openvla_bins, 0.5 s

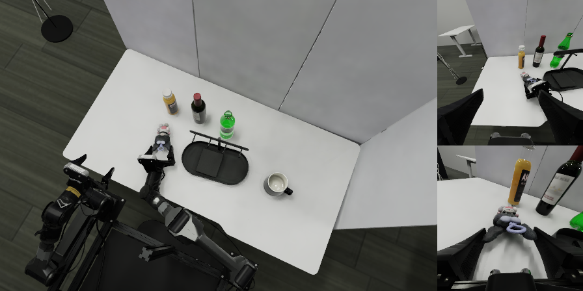R -250 14 1393, 11 -83 54, 98 0 -21, 86. L -427 67 1129, 32 -65 69, 91 42 -2, 101. Camera 1379, 0 -28 -96

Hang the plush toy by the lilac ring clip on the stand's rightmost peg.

129 121 93 125 106 102 182 128 128 128 128 128 128 255
